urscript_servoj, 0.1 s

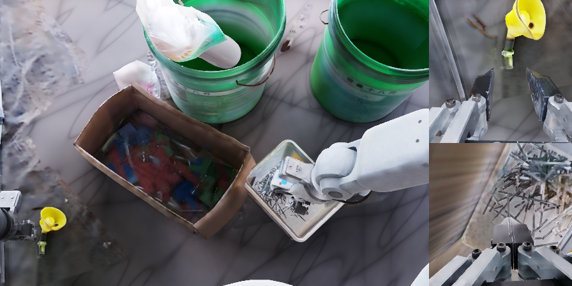R joints 11 42 -113 94 71 -17 3, 277 -252 49, 3 18 -98, 85 -52 -7, 2. L joints -27 -41 125 -93 -123 20 -16, 337 350 103, 0 0 -100, -21 -98 0, 33. Camera 103 -26 1188, 31 -7 -95, -24 -97 0
servoj([0.1935, 0.7320, -1.9805, 1.6422, 1.2445, -0.3053, 0.0558]) # right
rq_move(251) # right
servoj([-0.4783, -0.7232, 2.1740, -1.6153, -2.1509, 0.3415, -0.2787]) # left
rq_move(173) # left

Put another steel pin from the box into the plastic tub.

servoj([0.1759, 0.7413, -1.9789, 1.6209, 1.2465, -0.2929, 0.0537]) # right
rq_move(255) # right
rq_move(176) # left
